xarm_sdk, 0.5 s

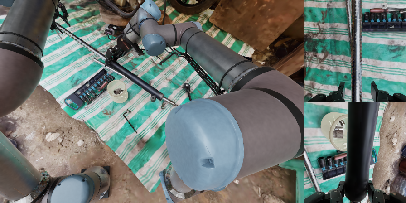R 560 138 262, -4 66 -75, -66 55 51, 44. L 765 381 298, 18 -9 -98, -71 67 -20, 50. Camera 82 11 766, 41 -11 -91, -11 -99 7
right.set_servo_cartesian([559.5, 137.7, 262.4, 145.7, 24.2, -145.8])
right.set_gripper_position(425)
left.set_servo_cartesian([765.2, 381.3, 297.7, -168.7, 3.2, -132.7])
left.set_gripper_position(485)

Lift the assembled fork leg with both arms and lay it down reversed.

right.set_servo_cartesian([559.6, 137.9, 262.7, 145.7, 24.2, -145.8])
right.set_gripper_position(39)
left.set_servo_cartesian([682.5, 394.8, 408.1, -176.2, 1.8, -143.4])
left.set_gripper_position(419)
